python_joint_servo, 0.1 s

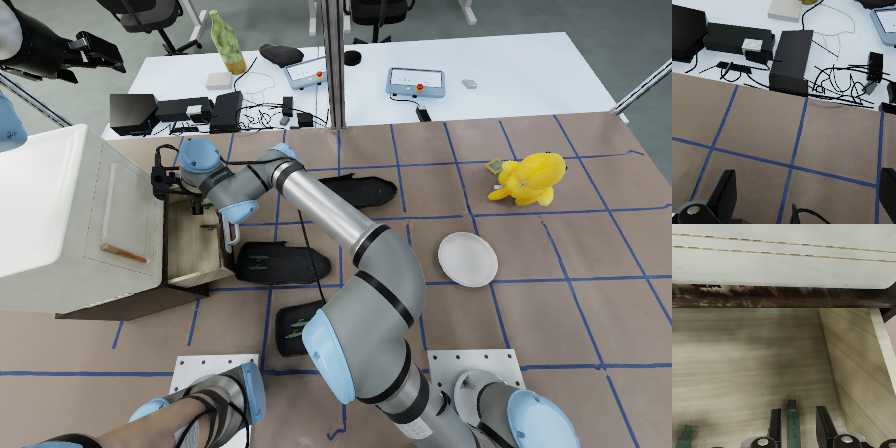R joints 133 -31 39 -128 -72 -55, 564 446 173, 15 55 -82, 96 13 26, 24. L joints -70 -88 -83 -57 86 4, 645 439 527, 66 16 -74, 23 -97 0, 88. Camera 181 -22 798, 41 4 -91, -2 -100 -5
right.servo_j([2.325, -0.544, 0.681, -2.242, -1.263, -0.964])
right.gripper.move(0.024)
left.servo_j([-1.229, -1.536, -1.456, -0.988, 1.507, 0.063])
left.gripper.move(0.088)

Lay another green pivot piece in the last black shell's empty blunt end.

right.servo_j([2.336, -0.467, 0.585, -2.224, -1.268, -0.955])
